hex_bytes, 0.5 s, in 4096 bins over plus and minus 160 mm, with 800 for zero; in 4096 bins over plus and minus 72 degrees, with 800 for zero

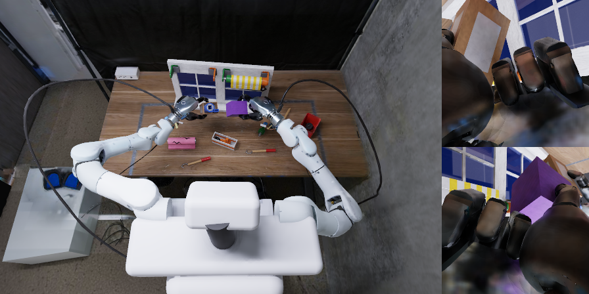R 79 1003 716, -66 69 30, 6 44 -90, 59, tips -29 -128 246, -28 -202 247, -5 -142 145, 20 -138 143, 37 -147 131. L -96 1085 775, 57 75 33, 11 -47 88, 53, tips -47 136 233, -48 202 231, -20 155 132, 0 156 130, 15 166 116. Camera 1308, -1 89 46, 100 2 0

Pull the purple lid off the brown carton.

BB67BABA06EF8EF9039F18008008008008008008008008008008008008008008008EC8066D58017F1864AFF800800800800800800800800800800800800800800800
